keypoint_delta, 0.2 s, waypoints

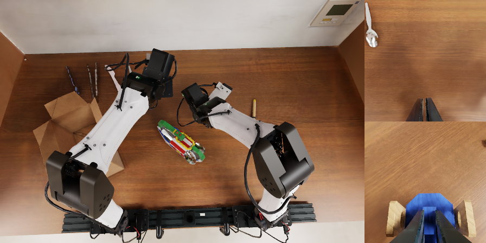R 143 707 359, 43 69 58, 80 2 -60, 11. L -83 604 372, -4 83 55, 100 1 5, 4. Camera 793, 0 93 36, 100 0 0

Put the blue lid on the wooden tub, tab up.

R500510498509503493497501501 L500500500504500500495500500
